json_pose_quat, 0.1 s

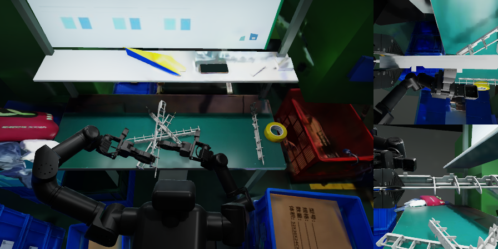R 431 103 191, 20 98 -1, 1 -1 -100, 5. L 320 132 208, -18 -85 -49, -1 -50 87, 24. Camera -148 -44 1255, 56 0 -83, 3 -100 2
{"right": {"position": [0.431, 0.103, 0.191], "rotation": [0.699, -0.708, 0.069, -0.073], "gripper": 0.005}, "left": {"position": [0.320, 0.132, 0.208], "rotation": [0.499, 0.862, -0.050, -0.074], "gripper": 0.024}}

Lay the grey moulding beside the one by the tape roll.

{"right": {"position": [0.430, 0.103, 0.191], "rotation": [0.700, -0.707, 0.068, -0.073], "gripper": 0.000}, "left": {"rotation": [0.499, 0.862, -0.051, -0.075], "gripper": 0.013}}
